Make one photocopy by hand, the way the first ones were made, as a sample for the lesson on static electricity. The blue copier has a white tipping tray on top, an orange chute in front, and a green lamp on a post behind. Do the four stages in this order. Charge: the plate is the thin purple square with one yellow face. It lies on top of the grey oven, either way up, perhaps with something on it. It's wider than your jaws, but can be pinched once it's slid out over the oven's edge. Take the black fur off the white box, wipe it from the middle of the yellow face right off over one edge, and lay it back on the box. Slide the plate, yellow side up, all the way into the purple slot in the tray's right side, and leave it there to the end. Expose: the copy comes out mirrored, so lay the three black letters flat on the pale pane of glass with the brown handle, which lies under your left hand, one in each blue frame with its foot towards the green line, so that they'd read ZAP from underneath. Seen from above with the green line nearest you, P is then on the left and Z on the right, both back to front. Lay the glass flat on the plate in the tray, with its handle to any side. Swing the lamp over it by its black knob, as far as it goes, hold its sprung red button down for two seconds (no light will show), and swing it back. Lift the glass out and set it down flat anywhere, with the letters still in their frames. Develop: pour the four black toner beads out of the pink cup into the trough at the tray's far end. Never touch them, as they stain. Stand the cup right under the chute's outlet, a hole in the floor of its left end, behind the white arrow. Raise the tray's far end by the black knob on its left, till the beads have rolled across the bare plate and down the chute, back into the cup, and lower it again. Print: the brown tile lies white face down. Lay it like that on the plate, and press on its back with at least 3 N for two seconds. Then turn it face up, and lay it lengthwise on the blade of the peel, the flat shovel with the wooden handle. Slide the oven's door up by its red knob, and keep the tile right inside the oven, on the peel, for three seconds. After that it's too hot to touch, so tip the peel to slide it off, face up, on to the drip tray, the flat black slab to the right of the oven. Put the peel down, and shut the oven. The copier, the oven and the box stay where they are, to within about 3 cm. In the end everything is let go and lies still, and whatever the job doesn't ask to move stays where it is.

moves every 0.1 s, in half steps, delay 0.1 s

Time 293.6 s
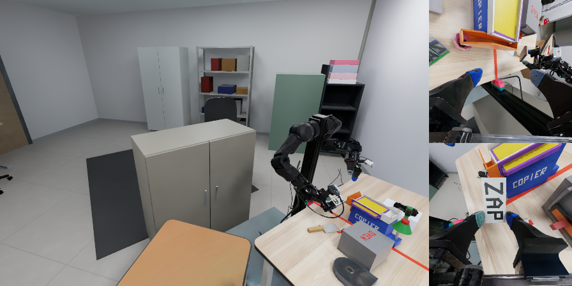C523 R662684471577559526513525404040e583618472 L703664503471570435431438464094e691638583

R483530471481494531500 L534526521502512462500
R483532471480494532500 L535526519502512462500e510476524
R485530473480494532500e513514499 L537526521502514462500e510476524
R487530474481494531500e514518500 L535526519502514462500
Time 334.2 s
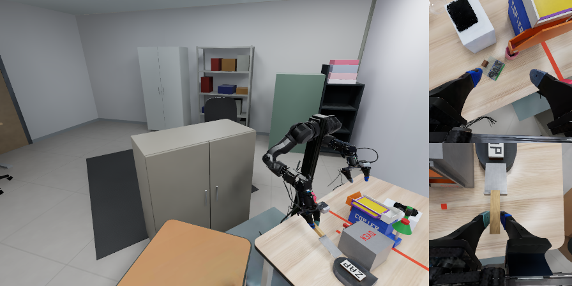C523 R623689436526582449411499454018e578632504 L723676513510576436401501485094e689630592

R498548542476500486490
R493562541482502487490
R492562536488502492490
R493552524492502494490
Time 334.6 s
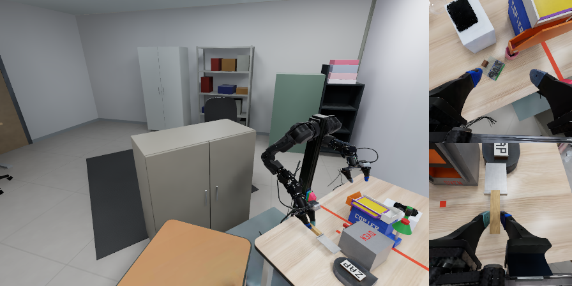C523 R623698442534569436411500454018e579633513 L723676513510576436401501485094e689630592

R496534517495500497490
R498526506
R502524501
R502526504498502499490
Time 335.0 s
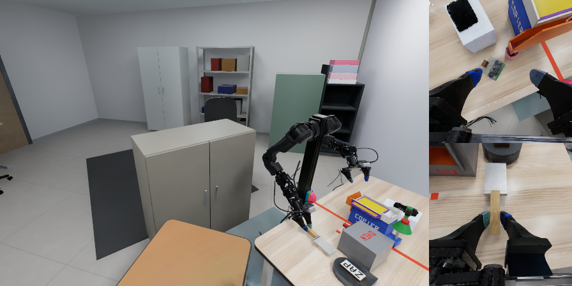C523 R622704444535567434411500454018e582635515 L723676513510576436401501485094e689630592

R501522506
R502518504
R502514501
R502514501
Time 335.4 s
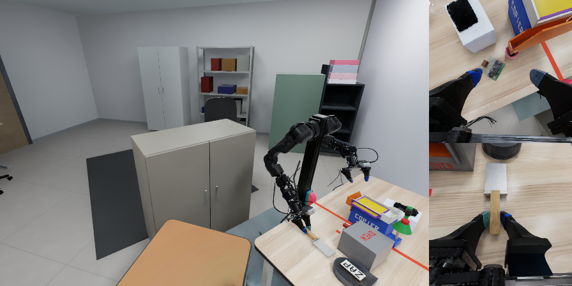C523 R622707445534567434411500454018e584637515 L723676513510576436401501485094e689630592

R502516501
R502514501
R502508501
R502504501
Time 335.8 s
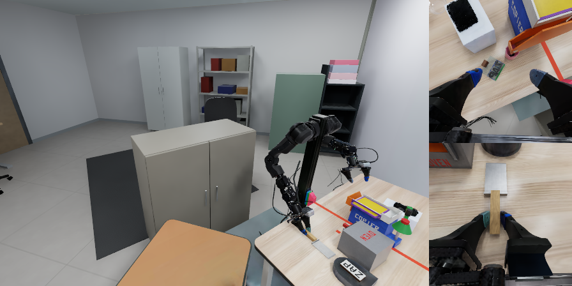C523 R622709444534566433411500454018e585638514 L723676513510576436401501485094e689630592

R502504504
R502504504
R502504504
R502504504
R502504504
R502504504
R501504503
R501504503
R501504503
R501504503
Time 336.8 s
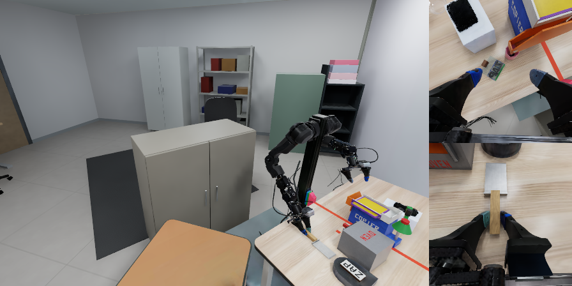C523 R622709444534566433411500454018e585638514 L723676513510576436401501485094e689630592

R501504503
R501502503500498500527
R499502504500498500527
R499500502500500500519
hold
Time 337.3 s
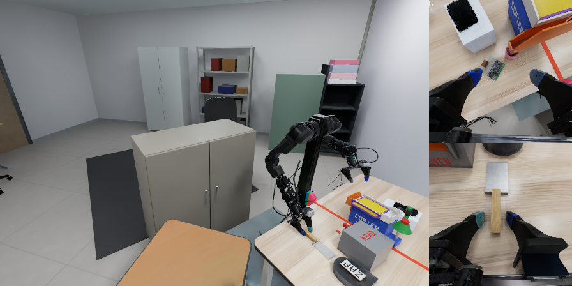C523 R623710445535566434411500454043e585638514 L723676513510576436401501485094e689630592

hold
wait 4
R498496499
R500490500
R499472502
